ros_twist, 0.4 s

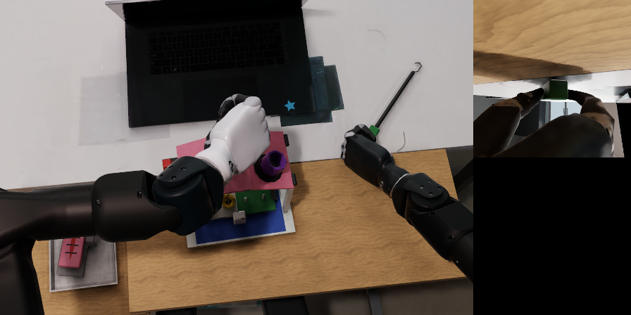R 585 -259 13, 72 -29 -63, 36 93 -2, 19, tips 10 94 161, 10 139 177, -5 100 117, -19 108 113, -38 117 111. L 510 6 264, 60 33 -73, 36 -92 -12, 36, tips 10 100 159, 11 159 162, 26 112 111, 34 109 111, 57 108 108. Camera 117 6 1117, 37 -1 -93, -3 -100 0

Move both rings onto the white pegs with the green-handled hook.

right_twist: {linear: {x: 0.000, y: 0.000, z: 0.000}, angular: {x: 0.00, y: 0.00, z: 0.00}}
right_gripper: {position: 0.000}
right_thumb: {thumb_x: 0.000, thumb_y: 0.000, thumb_z: 0.000}
right_index: {index_x: 0.000, index_y: 0.000, index_z: 0.000}
right_middle: {middle_x: 0.000, middle_y: 0.000, middle_z: 0.000}
right_ring: {ring_x: 0.000, ring_y: 0.000, ring_z: 0.000}
right_little: {little_x: 0.000, little_y: 0.000, little_z: 0.000}
left_twist: {linear: {x: 0.029, y: 0.003, z: -0.011}, angular: {x: -0.06, y: 0.36, z: 0.00}}
left_gripper: {position: 0.000}
left_thumb: {thumb_x: 0.000, thumb_y: 0.000, thumb_z: 0.000}
left_index: {index_x: 0.000, index_y: 0.000, index_z: 0.000}
left_middle: {middle_x: 0.000, middle_y: 0.000, middle_z: 0.000}
left_ring: {ring_x: 0.000, ring_y: 0.000, ring_z: 0.000}
left_little: {little_x: 0.000, little_y: 0.000, little_z: 0.000}
